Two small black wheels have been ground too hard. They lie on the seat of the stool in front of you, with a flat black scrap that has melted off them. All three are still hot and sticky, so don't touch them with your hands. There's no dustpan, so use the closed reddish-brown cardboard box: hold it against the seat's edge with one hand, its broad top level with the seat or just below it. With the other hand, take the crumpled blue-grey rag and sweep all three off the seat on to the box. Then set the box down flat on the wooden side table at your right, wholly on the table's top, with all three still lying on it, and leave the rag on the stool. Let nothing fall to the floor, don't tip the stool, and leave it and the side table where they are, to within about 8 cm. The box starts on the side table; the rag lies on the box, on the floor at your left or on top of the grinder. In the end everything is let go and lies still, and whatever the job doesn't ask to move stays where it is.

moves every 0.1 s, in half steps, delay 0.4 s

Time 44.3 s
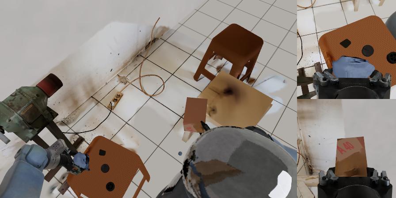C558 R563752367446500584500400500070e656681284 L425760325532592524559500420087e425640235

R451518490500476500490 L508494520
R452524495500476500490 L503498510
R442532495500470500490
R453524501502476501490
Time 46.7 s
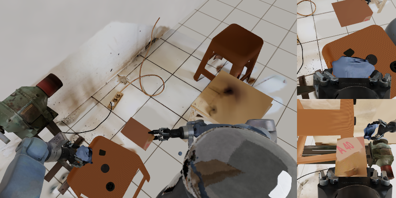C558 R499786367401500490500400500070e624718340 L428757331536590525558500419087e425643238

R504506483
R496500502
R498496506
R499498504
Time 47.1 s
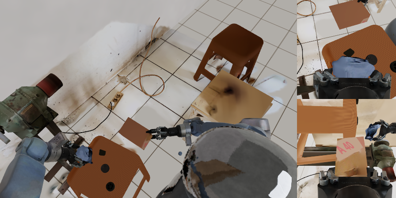C558 R499788366401501485499400500070e621720342 L428757331536590525558500419087e425643238

R499498504
R499498504
hold
hold
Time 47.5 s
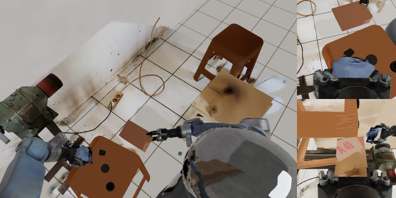C558 R498788366401500484500400501070e620720342 L428757331536590525558500419087e425643238

hold
R491502496 L498512499
R481506489 L496524495499498502500
R475510490502496501490 L497530493499496502500
R476514495502494501490 L497530493
R477514508502494501490 L500528493499498502500
R481514506500492500490e466504527 L496524495
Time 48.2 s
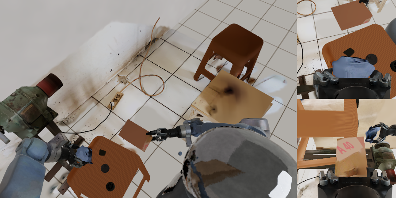C558 R496788365401500485500400501070e619721342 L427759330535590526559500419087e425644238

R485512507500494500490e470500528 L501518496499498502500
R492508504 L502512497
R496506499 L502512497
R493504495501498498490 L502514497
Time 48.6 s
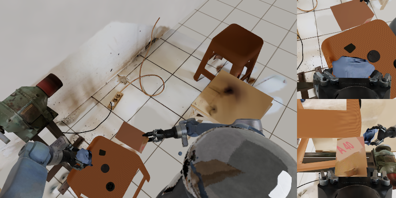C558 R491791365402499479501400501070e613723344 L426765329534591526561500421087e425646238

R492504494 L501516496500498500500
R492504497 L498516499
R495504497e492496514 L500510497
R497504498e494494515 L500504497
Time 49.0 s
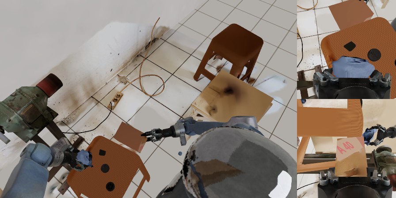C558 R490792365403499478501400500070e610723347 L426767329533591525562500421087e424647238

R501502498
hold
hold
hold
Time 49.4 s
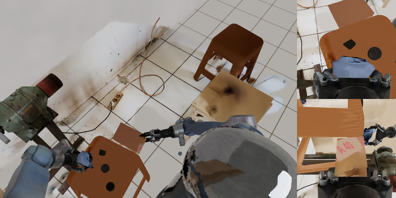C558 R489792364403499477501400500070e609723348 L426769328533591526562500422087e424648238

hold
L503516502
L507532505500498500500
L510542503
L509542501
L518526513
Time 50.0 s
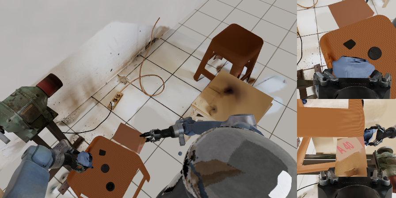C558 R489792364403499477501400500070e609723348 L426770329532591526562501422087e424649239

L529510521
L546504533
L555500540
L560500543
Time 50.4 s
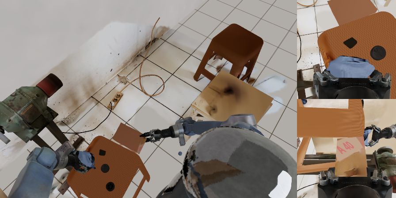C558 R489792364403499477501400500070e609723348 L428777330532591526563500422087e425652241

L559500542
L560502540e507518525
L559500542e508522523
L562500544
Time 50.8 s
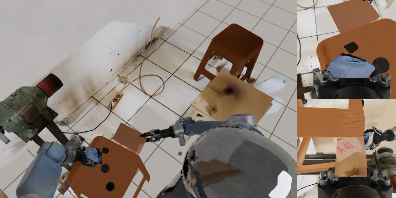C558 R489792364403499477501400500070e609723348 L437777337532591526563500423087e426654246

L560500543
L559500542
L559500542
L554502541e513528527
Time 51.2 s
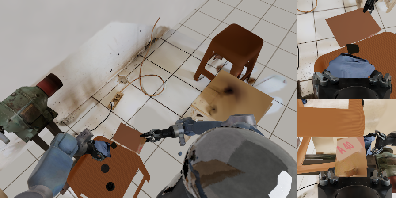C558 R489792364403499477501400500070e609723348 L447777346532591526563500423087e428656252

L546506538e511534523
L543506533
L537502527
L520500514
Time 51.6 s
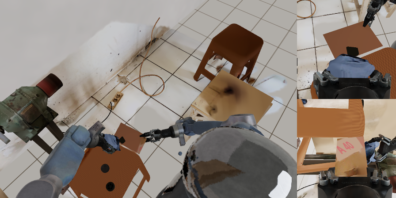C558 R489792364403500477501400500070e609723348 L457777353532591526563500422087e430658258

L508500506
L479488485
L459476468500498500500
L458478470e480492459
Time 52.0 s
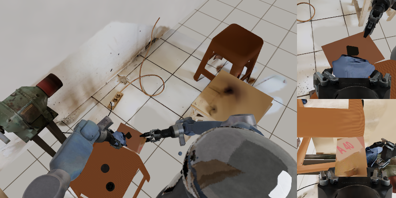C558 R489792364403500477501400500070e609723348 L465778359532591526563500422087e432661261

L468478465500498500500e479496453
L471472457501494496500
L460468452501494496500
L477476474
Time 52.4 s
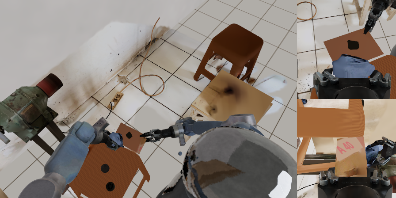C558 R489792364403500477501400500070e609723348 L457775355531591527564501423087e430659256

L486488465501496498500
L484494444502494497500
L477496439502494497500
L483498441502496497500
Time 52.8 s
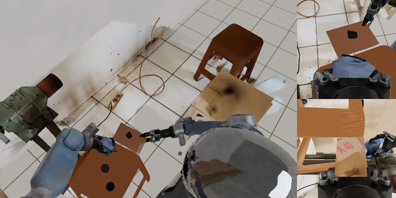C558 R489792364403500477501400500070e609723348 L451770347532591528566500425087e426658246

L484498437502496497500
L478500430501494498500
L490500459e498506452
L494500461501498498500e499508450
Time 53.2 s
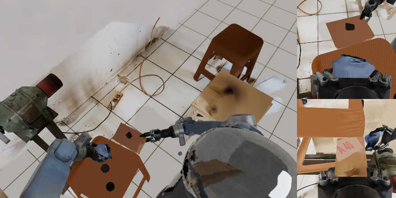C558 R489792364403500477501400500070e609723348 L446769336532589531569500428087e423656234

L490498446502496497500
L482500436502494497500
L493500458
L495498469501498498500
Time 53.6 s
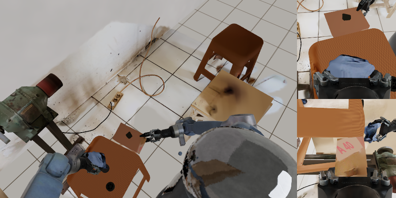C558 R489792364403500477501400500070e609723348 L442769325532589533572501430087e423655221

L493498468501496498500
L490500466
L496500475
L497498480501500498500
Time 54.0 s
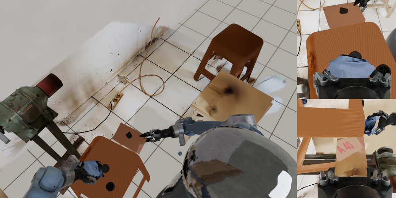C558 R489792364403500477501400500070e609723348 L439769315532588535574500433087e423655211

L497498483
L498500486501498498500
L499500487
L498500486
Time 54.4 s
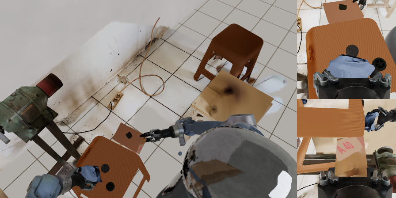C558 R489792364403500477501400500070e609723348 L437769310532588536575500434087e424655206

L499500487
L501498491
L502498497
hold
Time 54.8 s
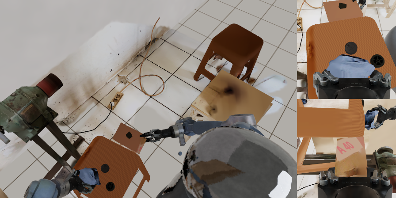C558 R489792364403500477501400500070e609723348 L435769307532587537576500435087e425655203

hold
hold
hold
hold
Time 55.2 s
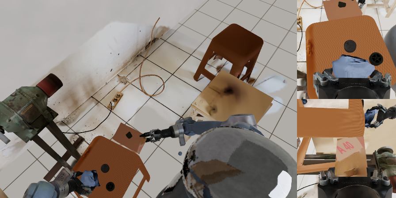C558 R489792364403500477501400500070e609723348 L435769305532587537576500435087e425655203

L504514505
L504528508500502500500
L503536507498502499500
L499536504498502499500
L510524517
L522512528
L539502542
L547500551
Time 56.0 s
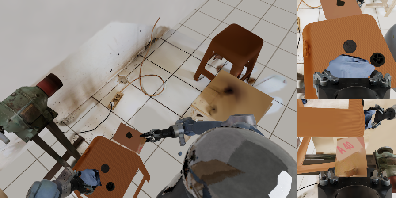C558 R489792364403500477501400500070e609723348 L437774308533587537574500433087e424657206

L553500553
L552500552
L552500552e500526537
L550500553e501528540
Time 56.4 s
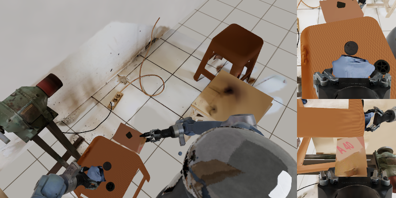C558 R489792364403500477501400500070e609723348 L443776315533587536575500434087e423659213

L552500554
L550500553
L548502554
L546502553
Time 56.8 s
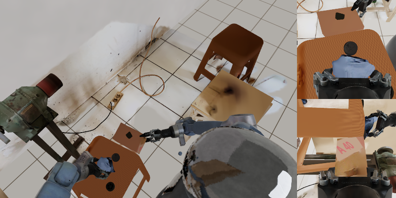C558 R489792364403500477501400500070e609723348 L453776326533587536575499433087e423662222

L543504550
L540506548
L533506540
L529504535e509496543
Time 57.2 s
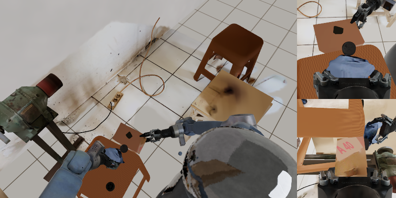C558 R489792364403500477501400500070e609723348 L463776337533587536574499433087e424666232

L513504519e505492528
L498502506
L472490480
L457478460
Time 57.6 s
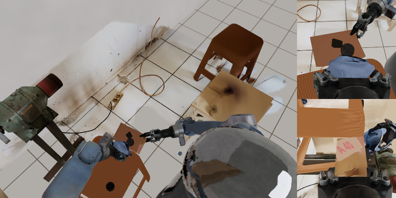C558 R489792364403500477501400500070e609723348 L472776346534587536575499433087e425668239

L463480466
L472478463500492500500
L469472453500484500500e490468441
L462470446500482500500e493462434
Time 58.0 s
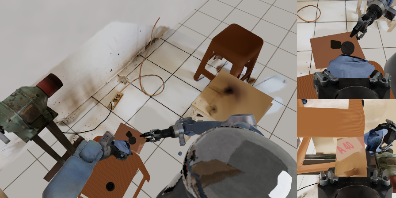C558 R489792364403500477501400500070e609723348 L468774342533587536575499433087e425665238

L475480438499482502500
L484492430499478502500
L500496438500484500500
L503500438500486497500
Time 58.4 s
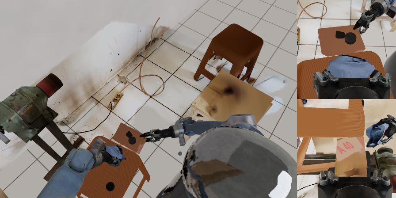C558 R489792364403500477501400500070e609723348 L461769334530587540580499440087e423661226

L500504431500482497500e508482437
L497506424498480499500e511478437
L499502426499484502500
L498502427500482500500
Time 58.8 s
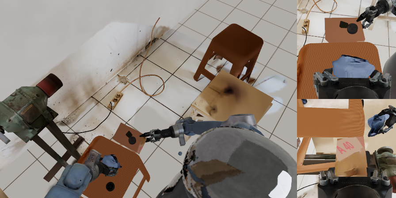C558 R489792364403500477501400500070e609723348 L458767322524587544588500452087e423658211

L500502428498482499500
L501504427498482499500
L501504427500482497500
L502504432500484497500e532488434
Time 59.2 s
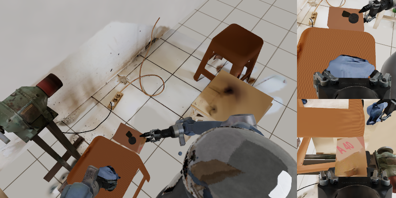C558 R489792364403500477501400500070e609723348 L456768308518587546593501463087e426655198

L502502460500490500500e517486466
L499500467500492500500
L497500466500490500500
L497502466500490500500
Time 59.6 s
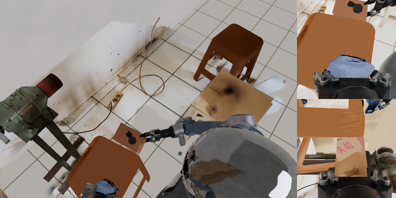C558 R489792364403500477501400500070e609723348 L455769292512587548597499478087e432655181

L500500473500494500500
L499500477500494500500
L500500483
L499502484498496499500e506492492
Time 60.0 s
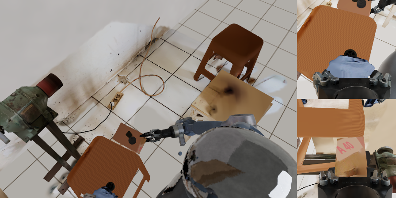C558 R489792364403500477501400500070e609723348 L455769286508587549599500484087e437654174

L499502484498496499500e506490492
L499500484499496502500
L498500486
L501500491
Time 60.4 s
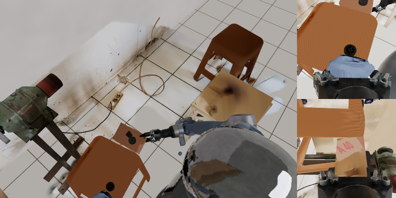C558 R489792364403500477501400500070e609723348 L454769282507587549599499487087e440654170

L501500496
hold
hold
hold
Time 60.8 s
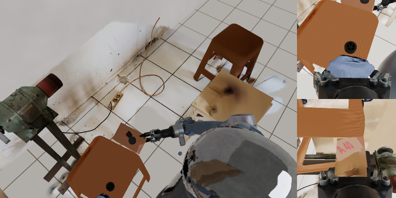C558 R489792364403500477501400500070e609723348 L454769280506587549599500489087e441653168

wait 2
L500528507
L501554513500504500500
L502544521
L501518533
L503502554
L505502562
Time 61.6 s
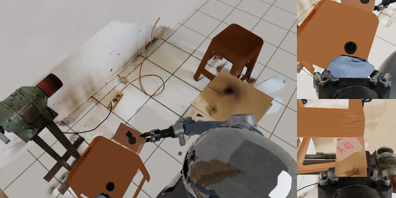C558 R489792364403500477501400500070e609723348 L455773282507587549599500487087e438654172

L505500565
L504500567
L504502567
L504502567
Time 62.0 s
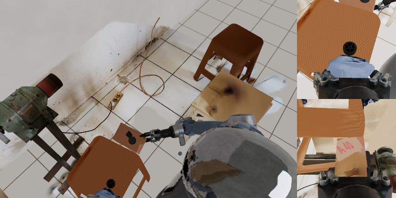C558 R489792364403500477501400500070e609723348 L456776291507587548599499487087e431655185

L504502567
L503502568
L503502568
L504500570e491500575
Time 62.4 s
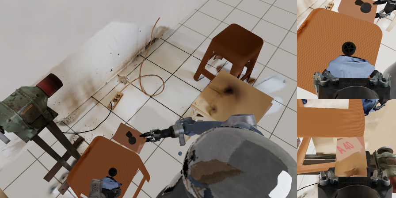C558 R489792364403500477501400500070e609723348 L458776304507587548599499487087e426657199

L504500570e493498576
L502498570
L499500570
L502502570
